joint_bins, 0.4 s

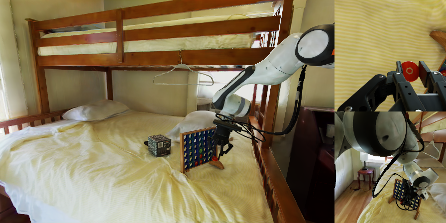R joints -23 31 1 -105 29 119 22, 571 -124 123, -6 50 -87, 88 43 19, 30. Camera 181 592 522, 71 -67 -21, -68 -73 2

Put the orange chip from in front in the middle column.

139 104 129 110 112 162 110 0
